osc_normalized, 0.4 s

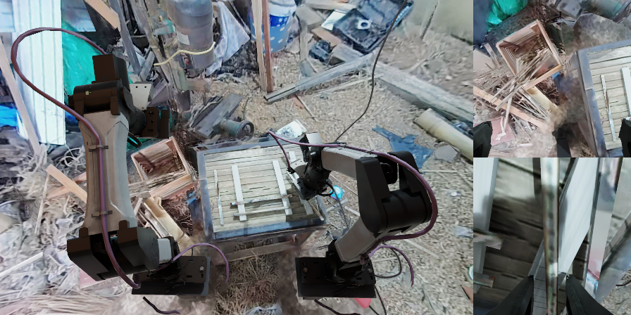R 235 -176 29, 0 2 -100, 50 -87 -2, 22. L 279 271 315, 46 -1 -89, -1 -100 0, 90. Camera -152 38 869, 53 1 -85, 1 -100 -1

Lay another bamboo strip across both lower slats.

[-0.003, 0.000, 0.003, 0.000, 0.000, 0.000, 0.50, 0.000, 0.000, 0.000, 0.000, 0.000, 0.000, -1.00]
